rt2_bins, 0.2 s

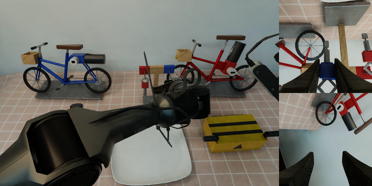R 371 -350 260, 75 -32 -58, 64 60 48, 49. L 430 -84 138, 80 0 -60, 2 100 2, 23. Camera 15 16 541, 70 1 -72, 0 -100 -2

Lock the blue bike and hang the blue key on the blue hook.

0 128 128 128 128 128 128 128 130 129 127 128 128 128 255
